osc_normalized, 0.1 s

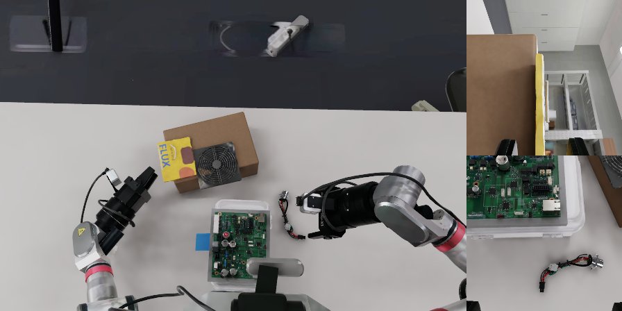R 296 -148 265, 2 55 -83, 100 -3 0, 88. L 437 299 116, 82 -57 0, 0 0 100, 33. Camera 59 33 1261, 36 2 -93, 4 -100 -1

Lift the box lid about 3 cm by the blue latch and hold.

[0.027, 0.134, -0.003, 0.053, 0.031, 0.031, -1.00, 0.000, 0.000, 0.000, 0.000, 0.000, 0.000, 0.28]
